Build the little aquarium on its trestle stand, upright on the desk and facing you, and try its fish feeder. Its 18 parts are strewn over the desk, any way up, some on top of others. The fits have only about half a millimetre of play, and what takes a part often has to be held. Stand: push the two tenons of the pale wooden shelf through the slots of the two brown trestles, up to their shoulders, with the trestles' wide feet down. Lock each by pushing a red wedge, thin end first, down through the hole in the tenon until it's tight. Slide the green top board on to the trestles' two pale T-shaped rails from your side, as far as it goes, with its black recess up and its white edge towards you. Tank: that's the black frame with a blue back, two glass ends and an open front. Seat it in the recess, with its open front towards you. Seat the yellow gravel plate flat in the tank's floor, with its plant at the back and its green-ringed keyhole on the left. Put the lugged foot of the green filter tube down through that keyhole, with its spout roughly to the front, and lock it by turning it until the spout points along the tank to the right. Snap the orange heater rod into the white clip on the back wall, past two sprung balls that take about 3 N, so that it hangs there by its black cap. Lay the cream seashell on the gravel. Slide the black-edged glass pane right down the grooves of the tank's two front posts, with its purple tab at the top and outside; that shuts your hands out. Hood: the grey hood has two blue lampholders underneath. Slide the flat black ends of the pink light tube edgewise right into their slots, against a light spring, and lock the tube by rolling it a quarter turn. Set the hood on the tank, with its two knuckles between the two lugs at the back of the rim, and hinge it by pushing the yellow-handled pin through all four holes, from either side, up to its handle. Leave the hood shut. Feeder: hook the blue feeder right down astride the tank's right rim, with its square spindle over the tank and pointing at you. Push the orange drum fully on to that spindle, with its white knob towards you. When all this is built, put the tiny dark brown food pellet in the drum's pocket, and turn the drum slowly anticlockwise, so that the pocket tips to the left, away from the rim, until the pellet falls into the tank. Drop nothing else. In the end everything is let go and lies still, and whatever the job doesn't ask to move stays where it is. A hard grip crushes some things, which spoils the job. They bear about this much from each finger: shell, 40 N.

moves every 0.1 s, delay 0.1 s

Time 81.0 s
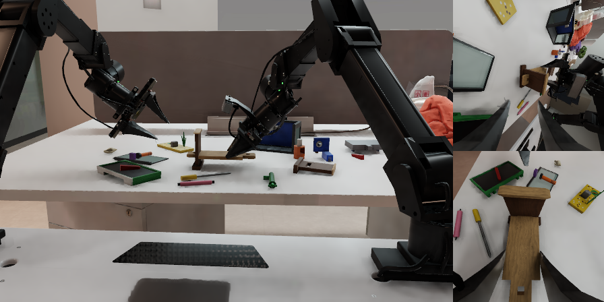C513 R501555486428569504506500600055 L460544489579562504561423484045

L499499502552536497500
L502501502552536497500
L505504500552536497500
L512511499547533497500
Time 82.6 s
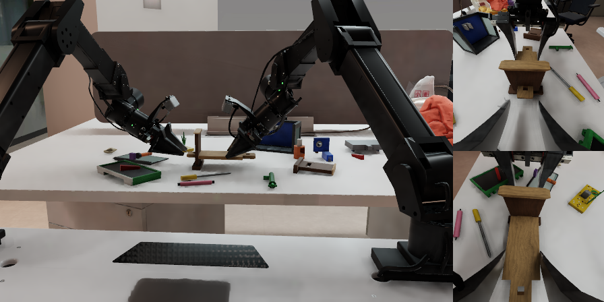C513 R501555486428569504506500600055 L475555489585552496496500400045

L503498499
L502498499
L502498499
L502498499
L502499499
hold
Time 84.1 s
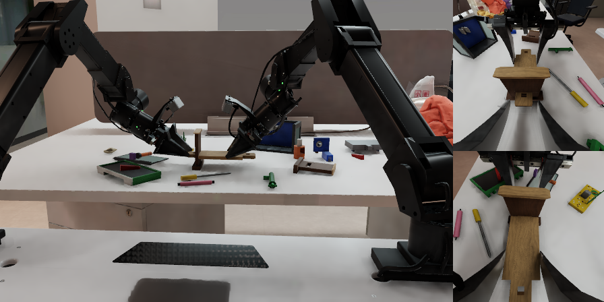C513 R501555486428569504506500600055 L478556488586550496494501400045

L505504500
L503503500
L502502501
L500502501500499501460
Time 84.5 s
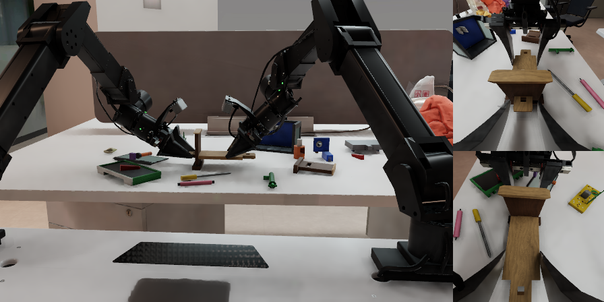C513 R501555486428569504506500600055 L480556488587550495494501400045

L500502501500499501460
L499502501500499501469
L499502501499499502471
L499502501500499502471
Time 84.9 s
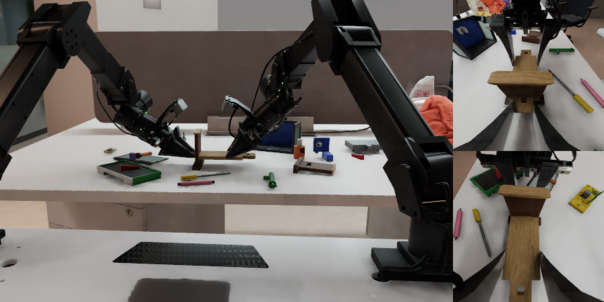C513 R501555486428569504506500600055 L480557488587550496494501400030

L499502501499499502471
L499502501
L499502501
L499502500
L499502500
L499501500
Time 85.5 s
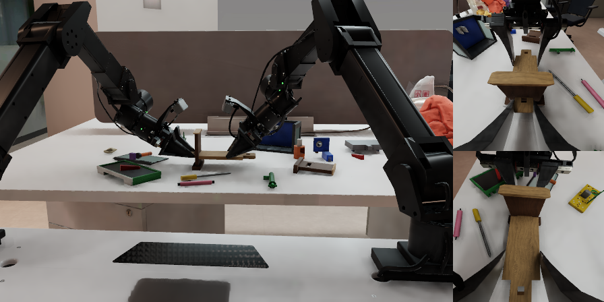C513 R501555486428569504506500600055 L480557488586550496495501400030

L499501500
L498501500
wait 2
R500500500500500500514
R500500500500500500513
R500500500500500500511
hold
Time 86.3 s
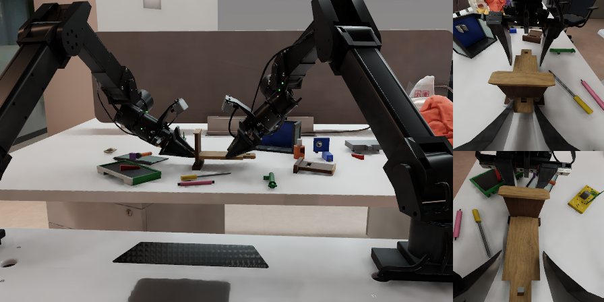C513 R501555486428569505506499600067 L480557488586550496495500400030

hold
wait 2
R507495499500501499500
R514490499500503499500
R521483498498506499500
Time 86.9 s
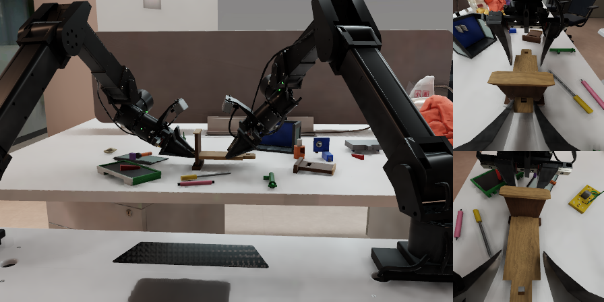C513 R502554486428569504506500600067 L480557488586551496495500400030

R525480500496509499500
R533479496485521498500
R539479493474533497500
R542482492467542497500
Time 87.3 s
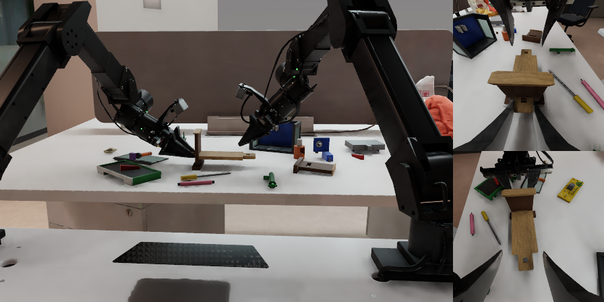C513 R513545485431571510529515595067 L480557488586551496495500400030

R540486492464546498500
R536491491463548499500
R534493491463549499500
R533494491464550499506
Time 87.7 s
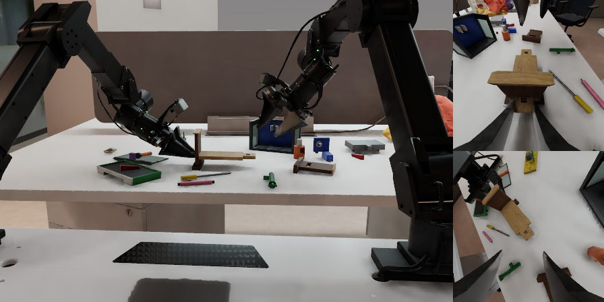C513 R527540483439578515573547550067 L480557488586551496495500400030

R533495491465551499506
R532495491467551500505
R531495491468552500500
R531497491470553500500
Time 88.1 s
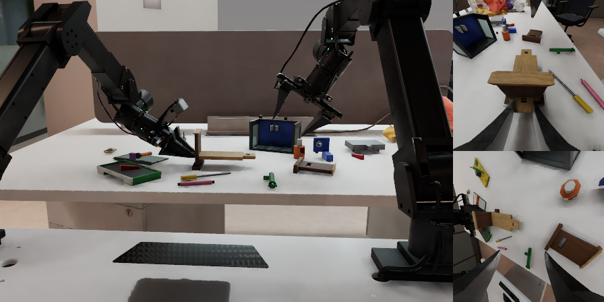C513 R538538480449584516581554477073 L480557488586551496495500400030

R531498492470553499500
R531500492472554499500
R530502492473555499500
R529507492474555499500
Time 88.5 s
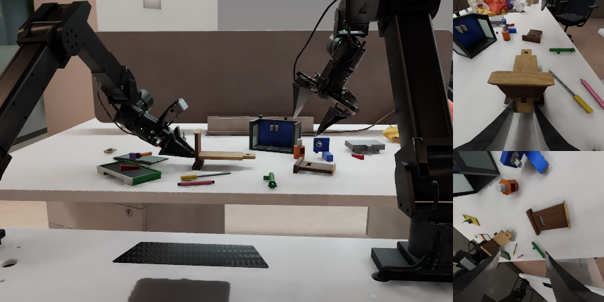C513 R548538477458589516552538423073 L480557488586551496495500400030

R528510492475555499500
R524519493478551498500
R520525495480548498500
R512532499486535497500
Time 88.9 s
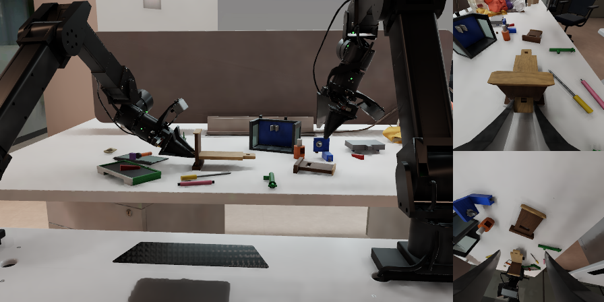C513 R556543474469594513486508401073 L480557488586551496495500400030

R507537502491525497500
R502534502494513497500
R500525503497506498500
R500516502
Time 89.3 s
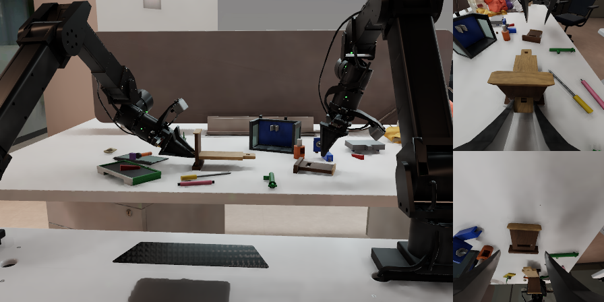C513 R557553474472595511465501406073 L480557488586551496495500400030

R501513500499500498500
R502510499
R502508499
R502506499
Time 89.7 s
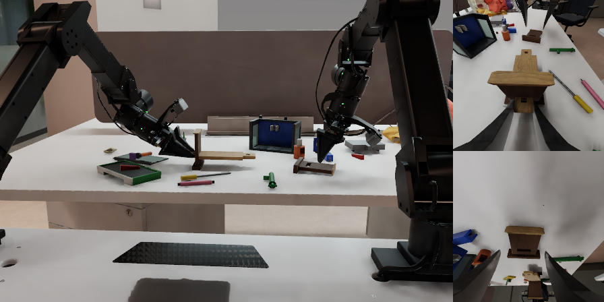C513 R556556475472595511466501406073 L480557488586551496495500400030

R503505498
R503505498
R503505498
R503504498
R502504499
R502502499
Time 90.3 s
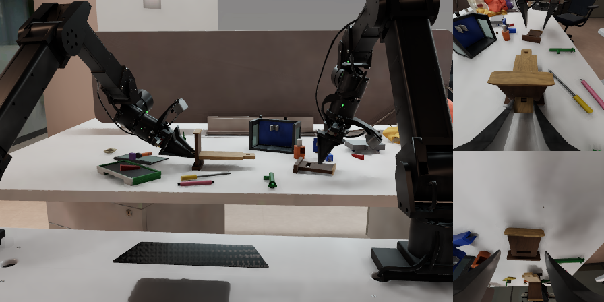C513 R557557474473596510465500406073 L480557488586551496495500400030

R501501499
hold
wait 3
R500504500
R500507500
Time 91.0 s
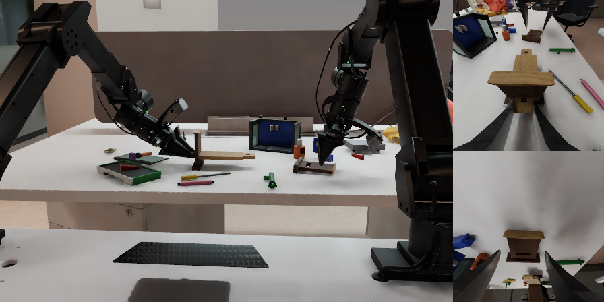C513 R557558474473596510465500406073 L480557488586551496495500400030

R500509500
R499509501
R498508501
R498507502
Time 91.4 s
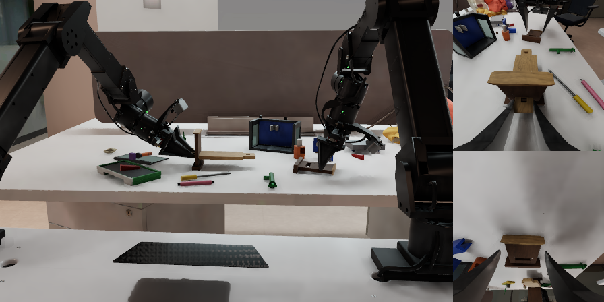C513 R557560474473596510466500406073 L480557488586551496495500400030

R498508501
R499508501
R499505501
R499503501
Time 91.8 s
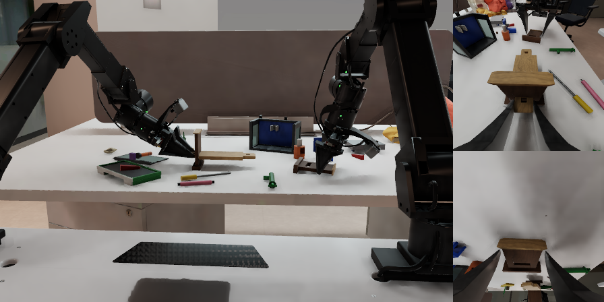C513 R556563474473596510466500406073 L480557488586551496495500400030

R500502500500501500460
R500502500500501500460
R500501500500500500460
R500501501500500500460
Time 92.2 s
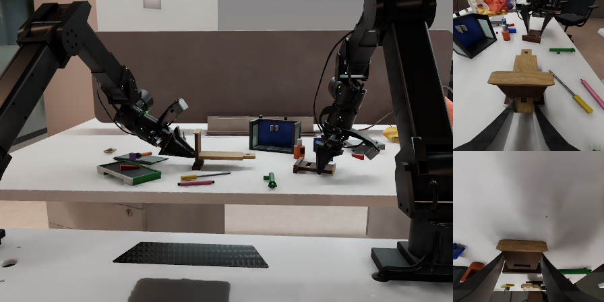C513 R556563474473596510466500406056 L480557488586551496495500400030

R500501501500500500460
R500501500500500500460
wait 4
R500491501 L500499500
R499482501 L500497500500500499490
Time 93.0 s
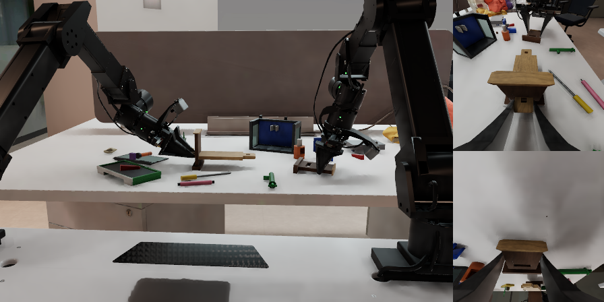C513 R556563474474596510466501406056 L480557488586551496495500400030

R499471499501499501490 L500496501
R499465498 L500496500
R493452500507484504490 L500495500
R488444501512469507490 L500494500500500498490
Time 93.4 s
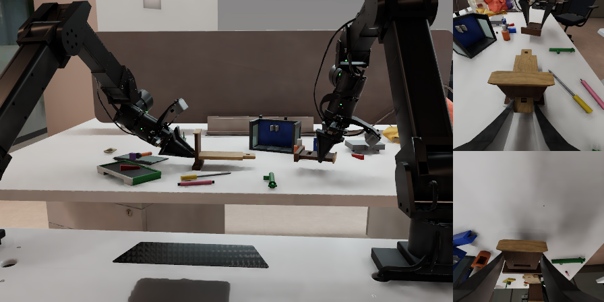C513 R556554475474596511468502405056 L480557488586551496495500400030

R484451501520455509490 L501494501
R483464501525449510490 L501494501
R482477502529447510490 L501494501
R482482504533447510490 L501494501
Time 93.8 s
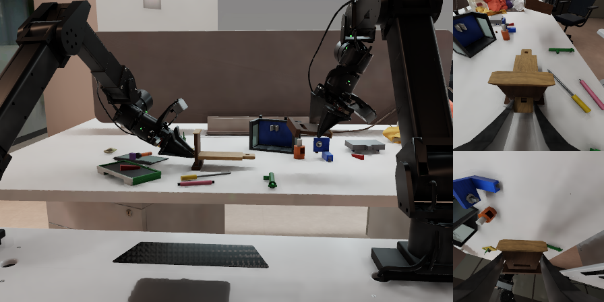C513 R550539477455588515525528407056 L480557488586551495495499400030

R482487506537449509490 L501494502
R482491506540450509490 L502494502
R481494506543452508490 L501495501
R481495506545454508490 L502495501
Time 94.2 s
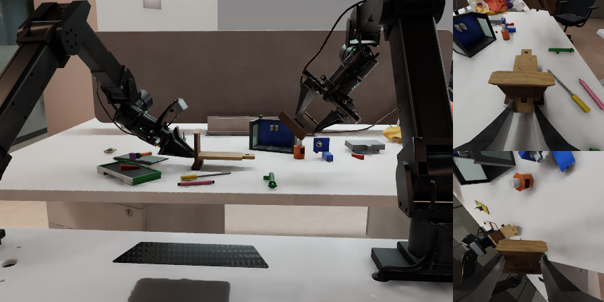C513 R545538480436575518563565458056 L480557488586551495495499400030

R481495507547457508490 L502495501
R481495507549459508490 L502495501
R481495507552461509490 L502495501
R480496506553463509490 L502496501
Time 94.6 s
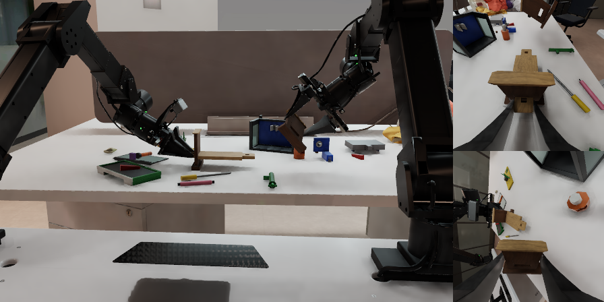C513 R538539482421558519561573532056 L480557488586551495495499400030

R479497506552466509490 L502496501
R478497505552469509490 L501497501
R477498504548473509490 L501497501
R477499503545476509490 L501498501
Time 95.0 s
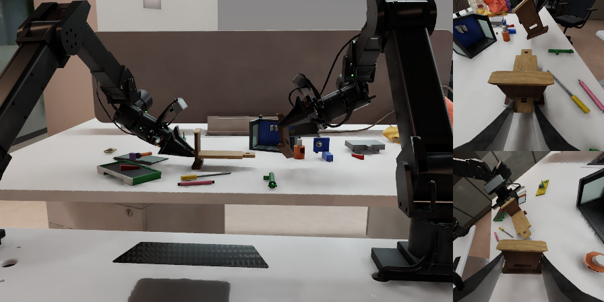C513 R531542484410541515533540586056 L480556488587550495495499400030

R477502503538480509490
R477504502533482509490
R479504502523487508490
R481503501514490507490
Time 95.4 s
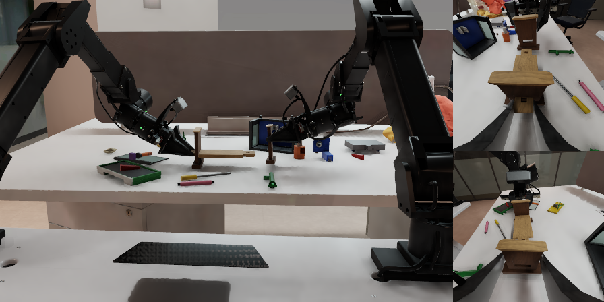C513 R524547485405530509511506599056 L480556488587550495495500400030

R487499501507494505490
R491497499503496504490
R494495499502498504490
R496495499501498503490
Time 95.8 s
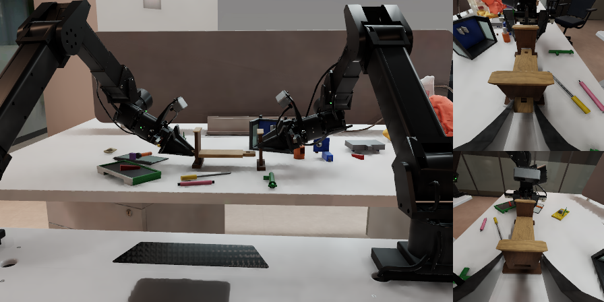C513 R520549485404528506506500600056 L480556488587549495495500400030

R497495499501499503490
R498495499
R498496499
R499496499
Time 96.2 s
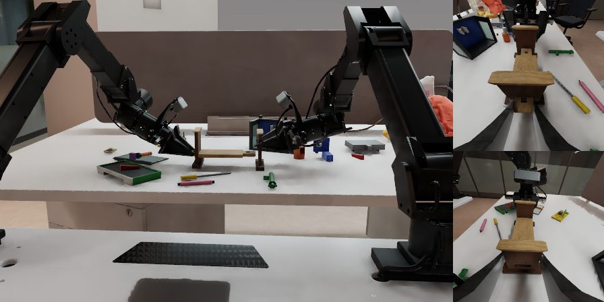C513 R520549486404526505506500600056 L480556488587549495495500400030

R499496499
R499496499
R499496499
R499496499
R500496499
